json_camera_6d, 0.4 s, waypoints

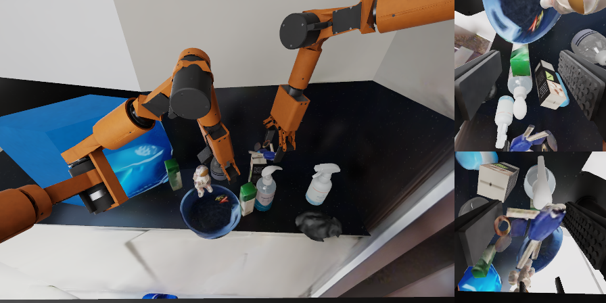R 130 1 630, -14 72 68, 33 68 -66, 58. L -1 57 593, 15 58 80, -47 -67 57, 55. Base. Camera 701, 1 -71 -70
{"right": {"position": [0.130, 0.001, 0.630], "rotation": [0.936, -0.131, 0.328, 0.326, 0.677, -0.660], "gripper": 0.058}, "left": {"position": [-0.001, 0.057, 0.593], "rotation": [-0.867, 0.467, -0.172, -0.474, -0.669, 0.573], "gripper": 0.055}, "base": [0.000, 0.000, 0.000]}

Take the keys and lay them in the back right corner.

{"right": {"position": [0.232, -0.067, 0.576], "rotation": [0.971, 0.229, 0.063, -0.116, 0.689, -0.715], "gripper": 0.053}, "left": {"position": [-0.001, 0.057, 0.593], "rotation": [-0.868, 0.466, -0.170, -0.472, -0.670, 0.573], "gripper": 0.056}, "base": [0.000, 0.000, -0.004]}
